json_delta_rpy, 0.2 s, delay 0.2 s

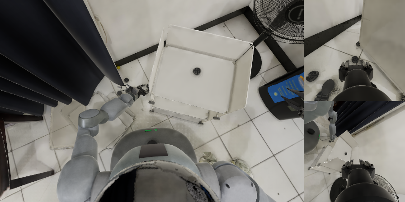R 257 -431 776, 74 51 -45, 56 -9 82, 30. L 564 27 19, 56 -48 -68, -65 -76 1, 52. Camera 136 5 1243, 24 -1 -97, -4 -100 0

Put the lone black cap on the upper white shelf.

{"left": {"position": {"x": 0.5, "y": -0.7, "z": -0.2}, "rotation": {"roll": -0.2, "pitch": 0.0, "yaw": 0.0}, "grip": 0.29}}
